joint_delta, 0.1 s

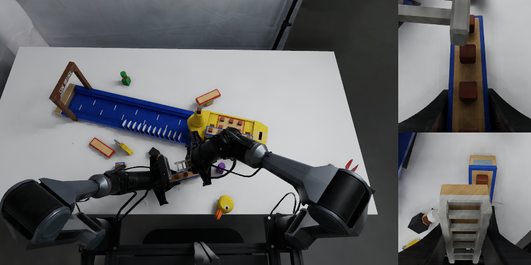R joints 66 98 -60 22 43 109, 195 8 107, 1 39 -92, -97 -24 -11, 31. L joints -38 91 -16 60 -31 -25, 165 66 22, 19 -66 -72, -96 -27 -1, 31. Camera -6 2 851, 38 -2 -92, -1 -100 2

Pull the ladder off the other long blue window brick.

R464473515494527469469 L502504499498495505469
